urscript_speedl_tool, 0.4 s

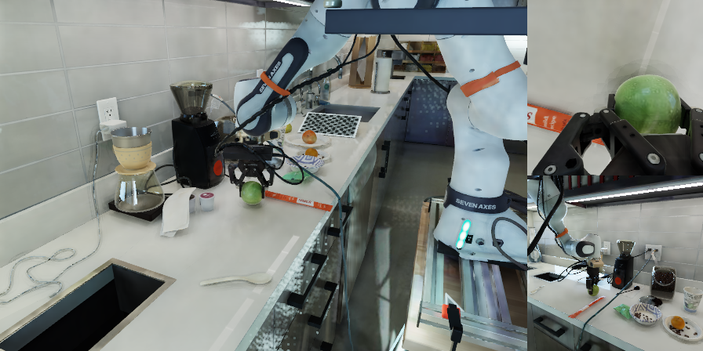R -35 461 1019, 2 100 0, -99 2 17, 65. Camera 491, 0 36 93, 100 0 0

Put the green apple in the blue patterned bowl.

speedl(in_tool([-0.112, -0.077, -0.167, 0.00, 0.00, -0.03]), a=5)
rq_move(184)
